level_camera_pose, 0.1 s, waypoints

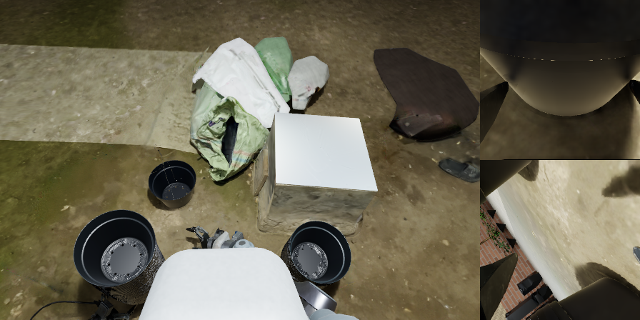R -174 1260 471, -80 47 36, 23 81 -54, 101. L -393 1287 245, 50 45 74, 83 0 -56, 101. Camera 1349, 3 81 58, 100 -4 0
R457815368420547536523581446101 L402822311550545574583500444101

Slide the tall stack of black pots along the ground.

R456815368419546536523582447101 L405821313552544573582500443101
